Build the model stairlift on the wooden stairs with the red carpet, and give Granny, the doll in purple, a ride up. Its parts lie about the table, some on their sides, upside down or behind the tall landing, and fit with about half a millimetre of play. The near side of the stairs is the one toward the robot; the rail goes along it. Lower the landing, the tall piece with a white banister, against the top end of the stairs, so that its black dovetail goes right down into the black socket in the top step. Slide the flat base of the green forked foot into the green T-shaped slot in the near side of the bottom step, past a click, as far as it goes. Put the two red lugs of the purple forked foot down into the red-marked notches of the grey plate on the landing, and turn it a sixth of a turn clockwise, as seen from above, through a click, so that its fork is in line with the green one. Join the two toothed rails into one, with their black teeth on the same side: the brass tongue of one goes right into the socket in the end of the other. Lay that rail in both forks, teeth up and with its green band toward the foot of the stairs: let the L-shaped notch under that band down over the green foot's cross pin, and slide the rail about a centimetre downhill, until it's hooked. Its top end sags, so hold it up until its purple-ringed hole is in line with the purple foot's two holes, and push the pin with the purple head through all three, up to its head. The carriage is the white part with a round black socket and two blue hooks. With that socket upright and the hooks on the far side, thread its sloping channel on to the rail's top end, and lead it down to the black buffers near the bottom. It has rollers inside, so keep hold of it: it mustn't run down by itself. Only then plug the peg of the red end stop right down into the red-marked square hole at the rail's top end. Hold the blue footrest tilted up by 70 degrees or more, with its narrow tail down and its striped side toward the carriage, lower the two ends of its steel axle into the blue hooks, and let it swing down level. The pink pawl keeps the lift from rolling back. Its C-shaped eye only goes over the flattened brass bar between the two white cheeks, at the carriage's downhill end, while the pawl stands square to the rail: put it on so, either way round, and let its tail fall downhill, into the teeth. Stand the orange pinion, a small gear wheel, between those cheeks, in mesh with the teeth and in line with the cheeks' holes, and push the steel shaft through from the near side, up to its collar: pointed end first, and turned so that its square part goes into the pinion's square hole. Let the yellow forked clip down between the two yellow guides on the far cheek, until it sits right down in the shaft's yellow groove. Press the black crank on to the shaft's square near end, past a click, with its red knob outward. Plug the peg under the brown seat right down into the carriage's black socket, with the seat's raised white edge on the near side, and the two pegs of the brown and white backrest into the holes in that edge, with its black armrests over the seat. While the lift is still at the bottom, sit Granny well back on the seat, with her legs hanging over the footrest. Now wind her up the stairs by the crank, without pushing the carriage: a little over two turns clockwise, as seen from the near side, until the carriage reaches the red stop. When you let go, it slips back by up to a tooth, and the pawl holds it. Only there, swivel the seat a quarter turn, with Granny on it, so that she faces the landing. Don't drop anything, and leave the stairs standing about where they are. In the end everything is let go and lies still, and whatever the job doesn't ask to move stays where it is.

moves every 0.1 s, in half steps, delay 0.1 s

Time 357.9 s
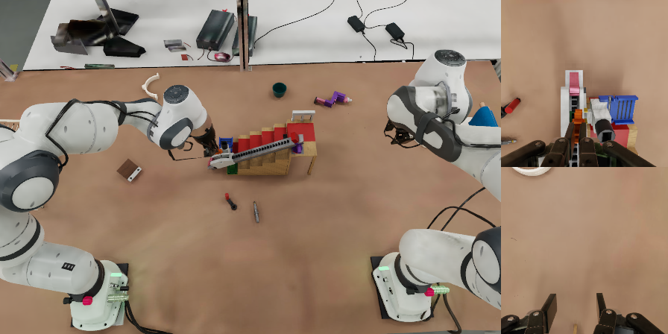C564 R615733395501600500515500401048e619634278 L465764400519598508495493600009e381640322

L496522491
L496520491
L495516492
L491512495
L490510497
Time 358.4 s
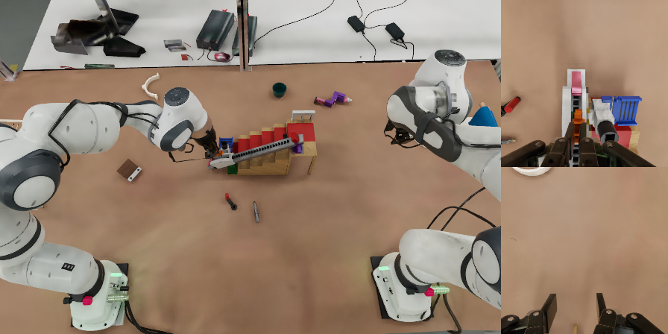C564 R615733395501600500515500401048e619634278 L466765399520598508494493600009e381641323

L490508497
L491508495
L491508495
L493506496
L495502497
hold
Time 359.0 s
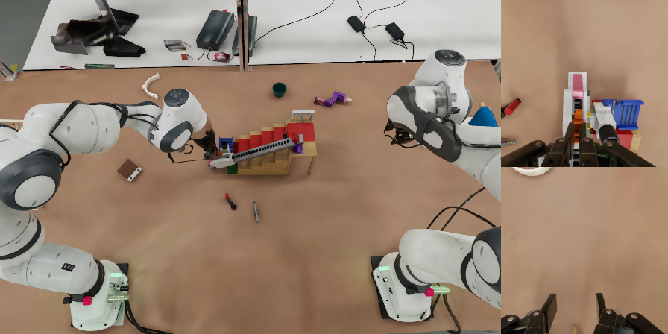C564 R615733395501600500515500401048e619634278 L465766399520598508493494600009e381641323

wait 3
L502502501
L504506500
L506508501
L507512500
L506514501
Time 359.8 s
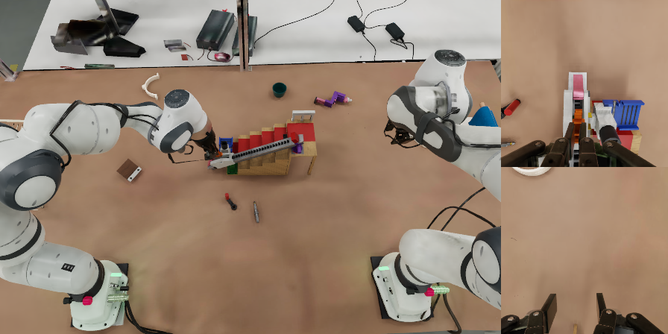C564 R615733395501600500515500401048e619634278 L465767399519598508493493600009e382641323

L508516502
L505514503
L505510503
L505508503
L505506503
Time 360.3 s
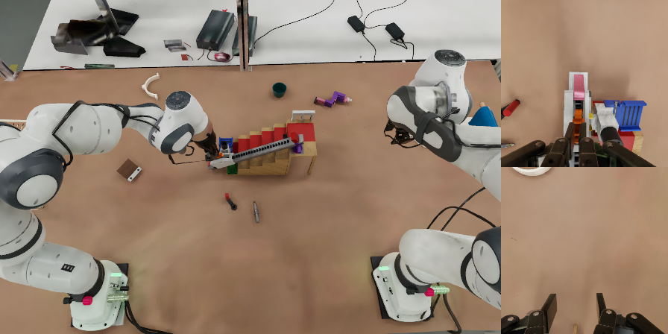C564 R615733395501600500515500401048e619634278 L466768398519598508493493600009e382641324

L505506503
L505504503
L504504505
L504502505
L504500505
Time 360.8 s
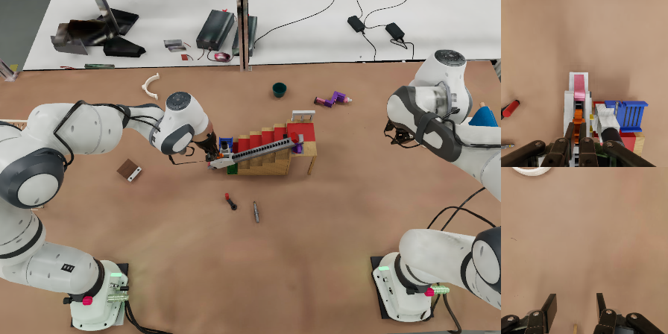C564 R615733395501600500515500401048e619634278 L466769398519598508493493600009e382642324

L502498504
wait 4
L501500498
L501502498499502502491
L501504498
L501504498
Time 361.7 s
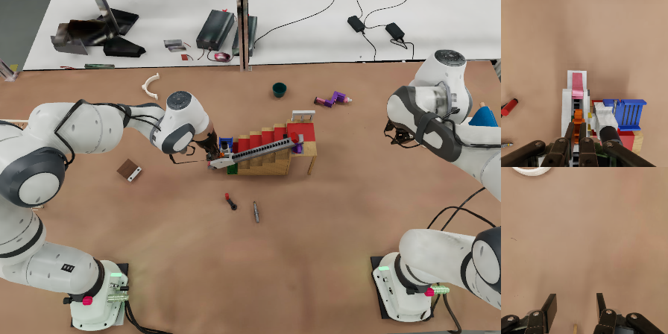C564 R615733395501600500515500401048e619634278 L467769399520598508494493600009e382642325

L502504497
L500504496
L500504493
L500502493
L500502493
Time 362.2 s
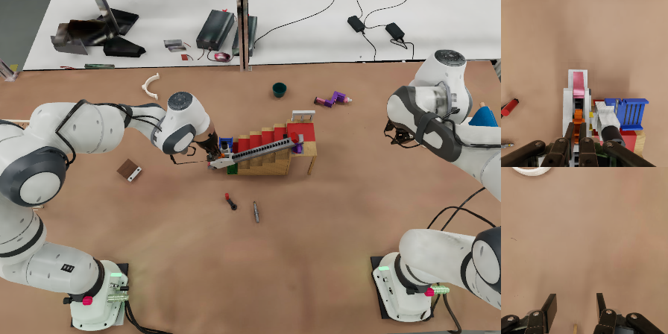C564 R615733395501600500515500401048e619634278 L467769399519598508494493600009e383642325

L498502492
L497504493
L497506493
L499506495
L499508497
L500508500497500501491
L501510503496502500491
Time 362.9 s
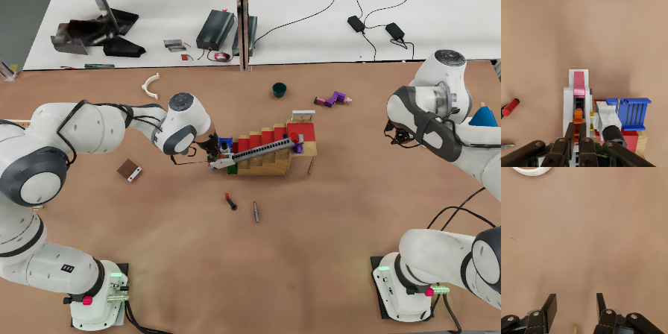C564 R615733395501600500515500401048e619634278 L467770398519598508494493600009e383642326

L502510504493502500491
L503508502493504500491
L502506501493504500491
L500502500496504500491
hold
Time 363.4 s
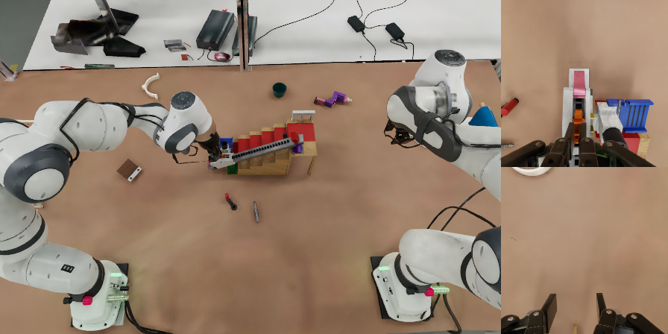C564 R615733395501600500515500401048e619634278 L468772399519598505494496600009e383644328

hold
hold
hold
hold
hold
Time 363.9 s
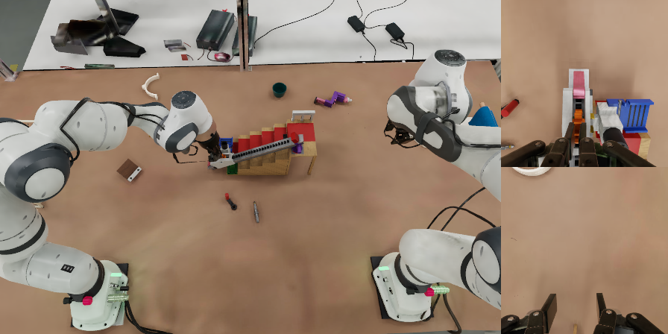C564 R615733395501600500515500401048e619634278 L468772399518598505496496600009e383644328

hold
hold
hold
hold
hold
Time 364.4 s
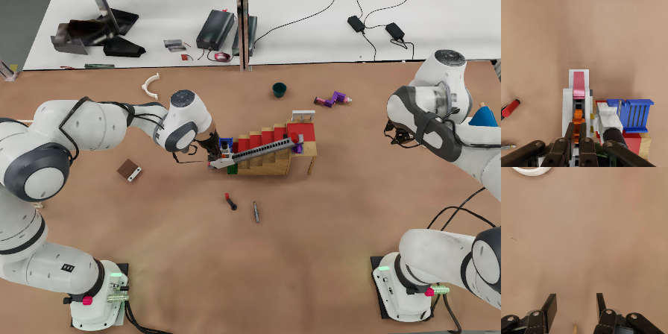C564 R615733395501600500515500401048e619634278 L468771399519598504496497600009e383644328

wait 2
L503506499495502501491
L505510499490506501491
L508512502488506500491
L510512503491506499491
L510512503494502499491
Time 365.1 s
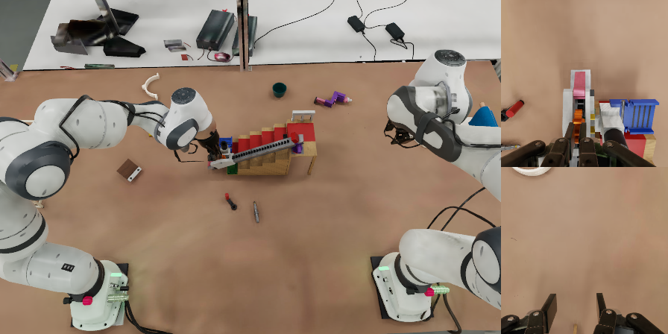C564 R615733395501600500515500401048e619634278 L468772398519598500498501600009e383644329

L508508502
L506504501
hold
hold
hold
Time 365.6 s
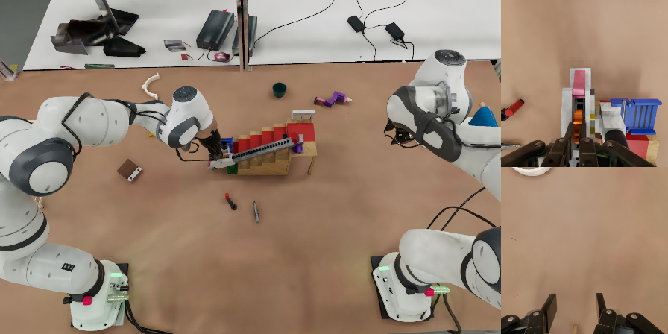C564 R615733395501600500515500401048e619634278 L469773399519598498499503600009e383646331

hold
hold
hold
R490490494502498501483
R479480488503496499483
R457490474506488501484
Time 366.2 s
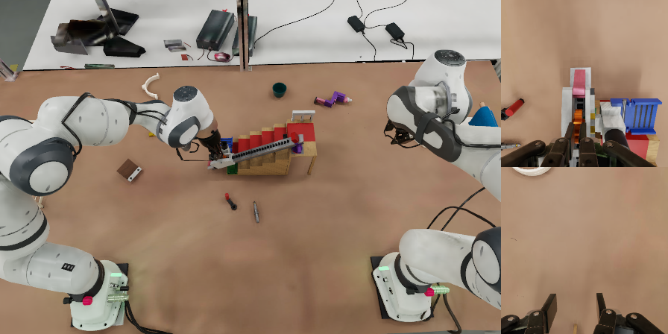C564 R615733395501600500515500401034e619634277 L469773399519598497499503600009e383646332

R435500461511482502500
R439504458511484502500
R439518451513480501500
R438526448518476501500
R436532447518474501500
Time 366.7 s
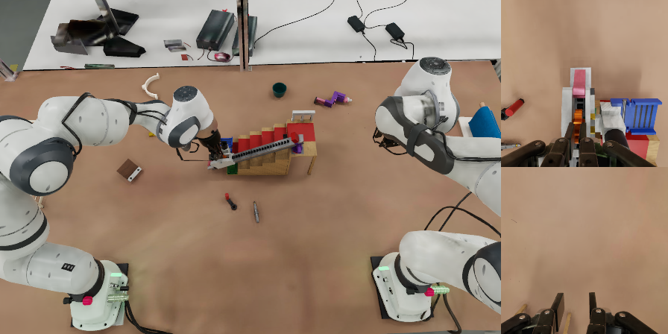C564 R603735390501600503525503403031e619635272 L469773399519598497499503600009e383646332

R433534445521470501500
R433534445521468501500
R433532448522466502500
R434532446523466500500
R434532446524464498500
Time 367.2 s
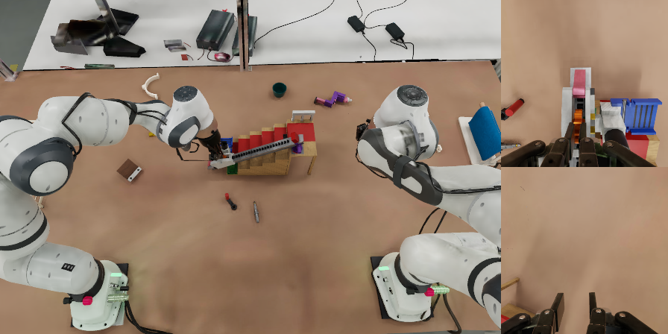C564 R590742382500599511541510409031e621638265 L469773399519598497499503600009e383646332

R443528451522466499500
R442528453523466497500
R441530455524464498500
R448526459522468499500
R447526456523466497500
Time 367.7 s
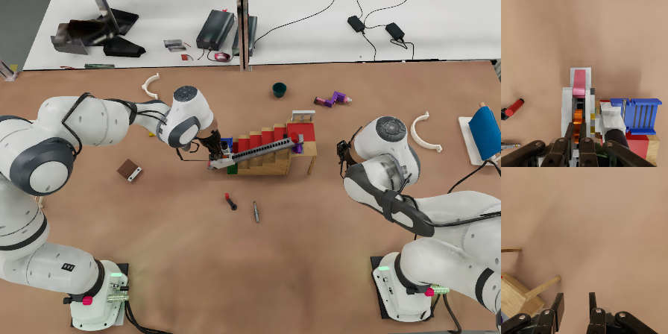C564 R575749373498597523560520422031e625640259 L469773399519598497499503600009e383646332

R444526457524464496500
R453520462521468496500
R449524460522466495500
R445528460523466493500e496512479
R451524465520470494500e492510483
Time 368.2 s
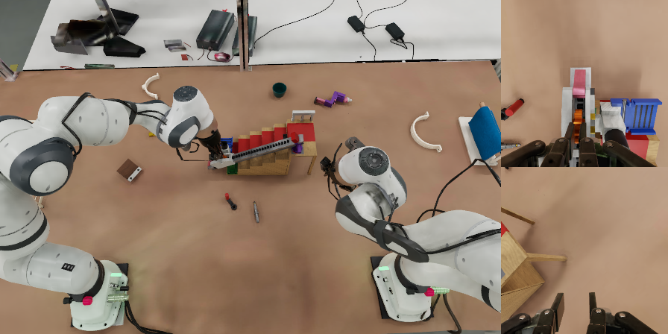C564 R565754367497594533574524437031e626641257 L469773399519598497499503600009e383646332

R446530462519470493500
R438534463520468491500
R445532467516472493500
R441538466517472492500
R442538469518470490500
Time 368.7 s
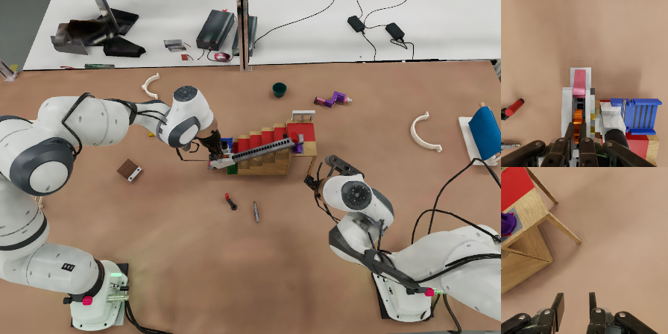C564 R552760358494590544587526458031e622643254 L469773399519598497499503600009e383646332

R448534478516474489500
R441536474516474489500
R431534472517472487500
R431530475514474488500
R428532473516474486500
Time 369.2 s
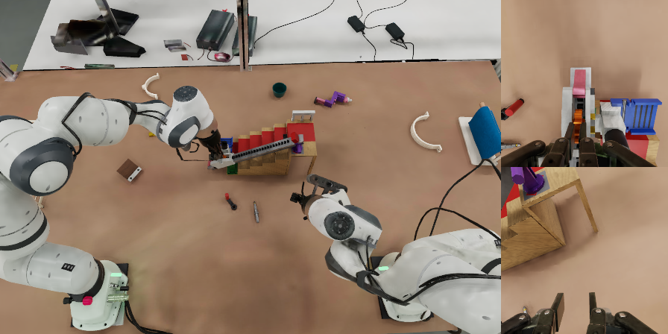C564 R542767351493584553595522477031e614645252 L469773399519598497499503600009e383646332

R424532470516472486500
R428528473517474487500
R427528474520474486500e444550457
R426524476523474486500
R424520482526476483500
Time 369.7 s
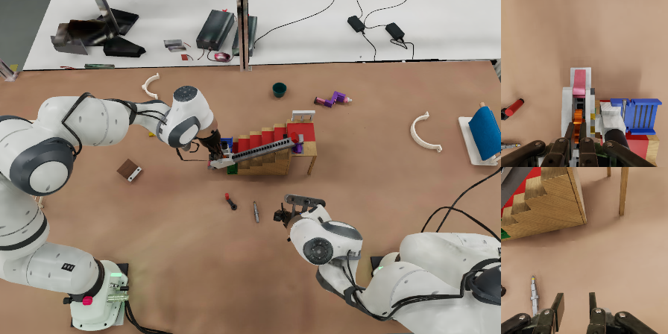C564 R530774342492582556598515492031e605649249 L469773399519598497499503600009e383646332

R424520487529476483500
R422522490532478482500
R425522492531480484500
R429522497530482485500
R437522504526486488500
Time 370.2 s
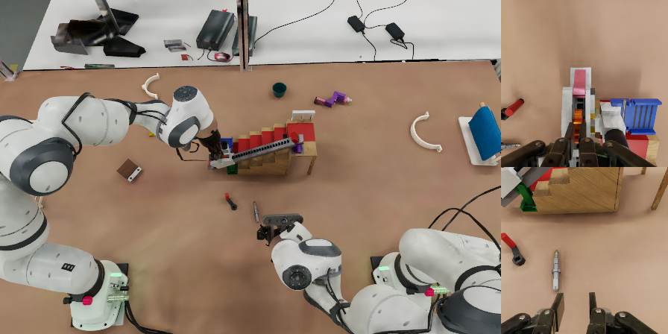C564 R515782333490577563599505509031e596659242 L469773399519598497499503600009e383646332

R445518509523488488500
R453514511521490492500
R465506516518492494500
R475506522514496497500
R482508526513498498500
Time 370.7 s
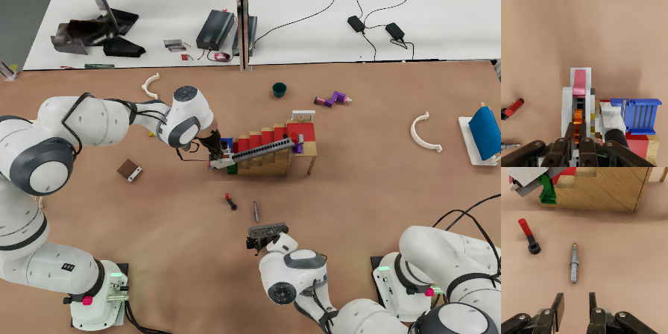C564 R508786331490573567599499515031e591667238 L469773399519598497499503600009e383646332

R483510527510498499500
R483510527510498499500
R482510526510496499500
R482510526511496502500
R480510525511496502500
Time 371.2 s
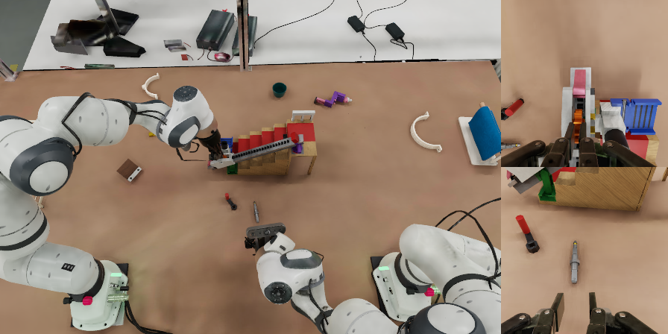C564 R508789332492573568599498514031e588669238 L469773399519598497499503600009e383646332

R481504524511496502500
R482500522511496502500
R483496520511496502500
R486494519508496502500
R487492518508496502500
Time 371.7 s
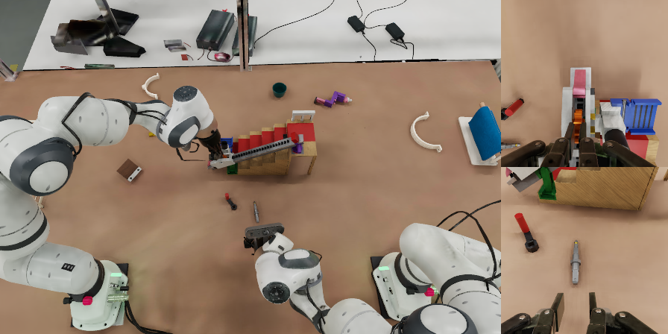C564 R507791333492573568599497514031e586671238 L469773399519598498499503600009e383646332

R487492518508496502500
R488492516508496502500
R491494515506498501500
R494494510
R497494505
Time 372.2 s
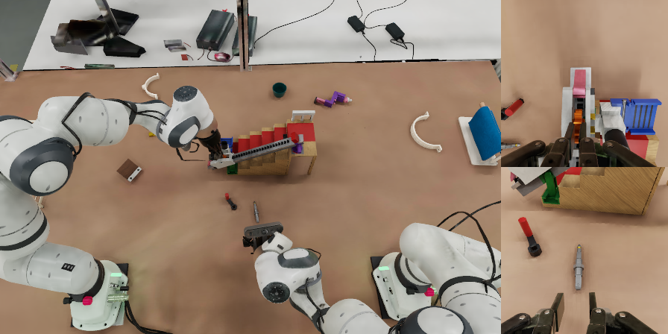C564 R506791335490570570599498516031e586673237 L469773399519598498499503600009e383646332

R499494502
R501496498
R501496498
R502498497
R503498495
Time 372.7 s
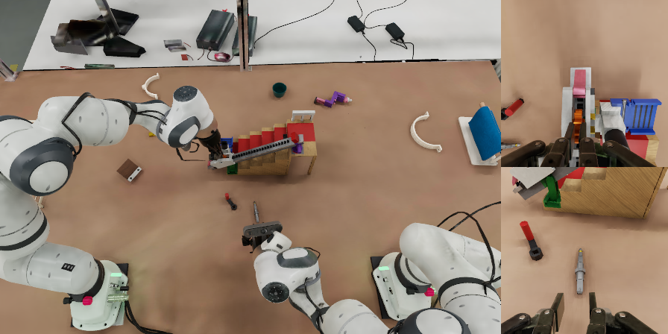C564 R505790336490570571599498516031e585674237 L469773399519598498499503600009e383646332

R503500495
R503500495
R503500495
R503500495
R503500495
R503500495
R503500495
R503500495
R503500495
R505500496
R504500498
R505500499
R504500500
R506500501
R506500501
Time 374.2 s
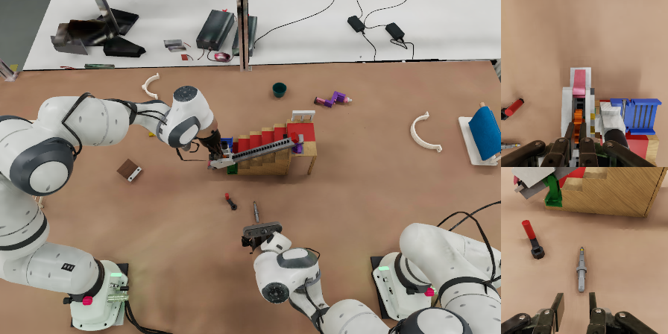C564 R505790335490570570599498516031e586674237 L469773399519598498499503600009e383646332

R505500503
hold
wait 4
R498510511
R496522521
R494532534
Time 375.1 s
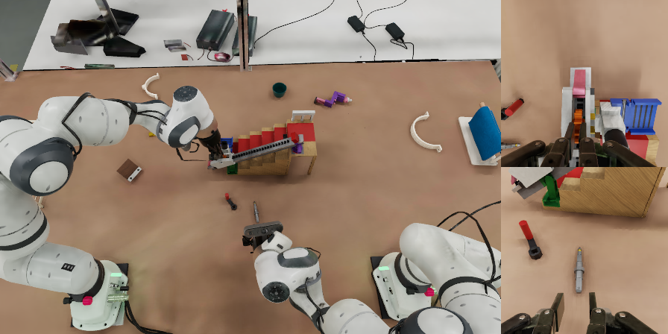C564 R506790336491570570599498515031e585673238 L469773399519598498499503600009e383646332

R492540540
R487538537
R484536535
R480534530503496502500
R477532526503494502500
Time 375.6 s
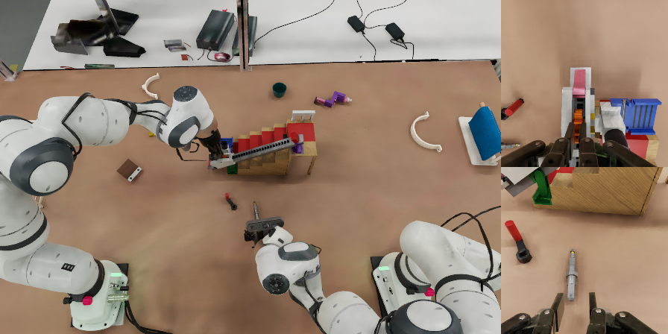C564 R507794340492572569599498514031e581674240 L469773399519598498499503600009e383646332

R476530525506494501500
R476530528506494501500
R475530529507494500500
R476528528507496500500
R476528525507496500500
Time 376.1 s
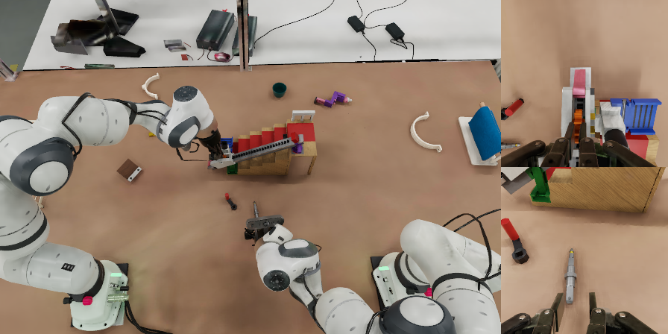C564 R507796342491572569599498514031e579675241 L469773399519598498499503600009e383646332

R477526523507496500500
R476524520506494501500
R479522520506494501500
R479520520506494501500
R480520518506496501500
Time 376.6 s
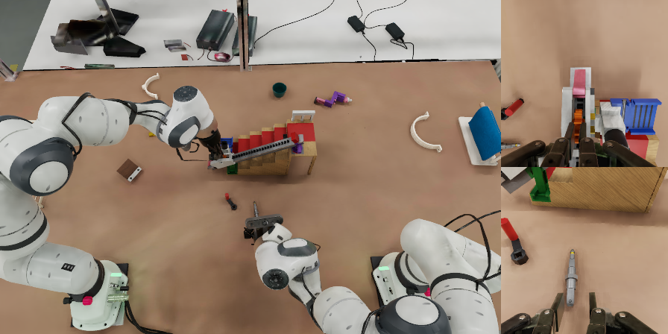C564 R507797343491572569599498514031e578676242 L469773399519598498499503600009e383646332

R480520518507496500500
R484518518507496500500
R488514516505498499500
R493508512
R497502505
